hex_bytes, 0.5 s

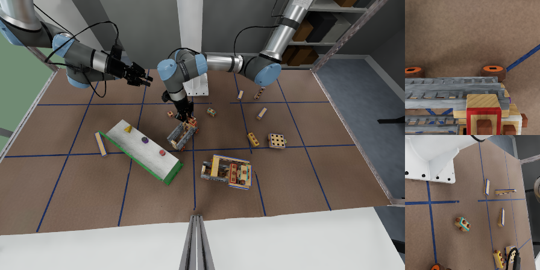R -252 475 516, 82 56 8, 57 -82 -8, 42. L -53 626 387, 22 96 -15, 57 -1 82, 32. Camera 809, 4 91 42, 100 -5 0

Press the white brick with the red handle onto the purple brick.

8008008008008008008647F3802841800800800FF5
